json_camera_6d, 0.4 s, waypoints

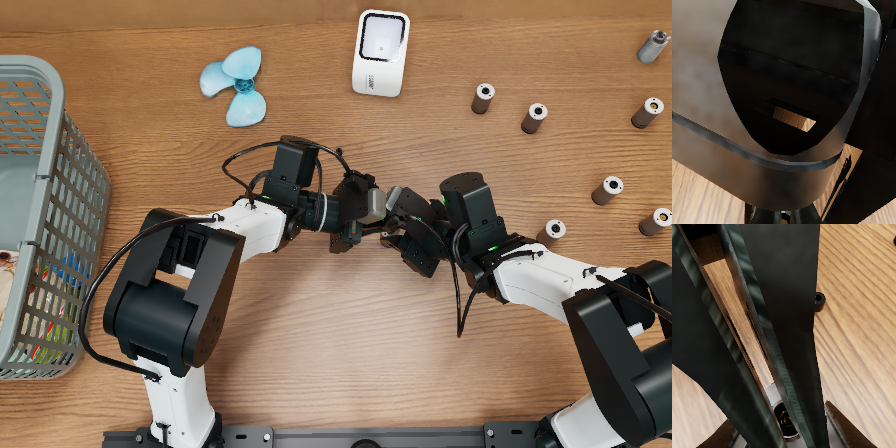R 90 13 903, -62 -10 78, 48 -84 27, 30. L 85 1 872, 94 15 30, -4 93 -36, 3. Camera 902, -4 -33 -94
{"right": {"position": [0.090, 0.013, 0.903], "rotation": [-0.626, -0.540, -0.563, 0.478, -0.836, 0.271], "gripper": 0.030}, "left": {"position": [0.085, 0.001, 0.872], "rotation": [0.331, -0.331, -0.884, -0.036, 0.931, -0.362], "gripper": 0.003}}

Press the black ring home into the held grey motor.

{"right": {"position": [0.090, 0.013, 0.903], "rotation": [-0.626, -0.540, -0.562, 0.479, -0.835, 0.270], "gripper": 0.018}, "left": {"position": [0.084, 0.004, 0.884], "rotation": [0.333, -0.333, -0.882, -0.031, 0.931, -0.363], "gripper": 0.002}}
